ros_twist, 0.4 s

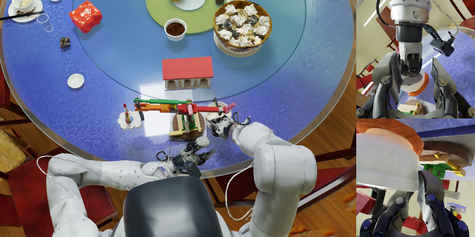R 447 -142 86, 50 50 -71, -82 53 -21, 3. L 335 -132 142, 43 -86 26, -58 -49 -65, 45. Camera 58 -22 1139, 36 1 -93, 1 -100 -1

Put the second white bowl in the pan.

right_twist: {linear: {x: 0.000, y: 0.002, z: -0.007}, angular: {x: 0.00, y: -0.01, z: 0.00}}
right_gripper: {position: 0.000}
left_twist: {linear: {x: 0.000, y: 0.000, z: 0.000}, angular: {x: 0.00, y: 0.00, z: 0.00}}
left_gripper: {position: 0.046}
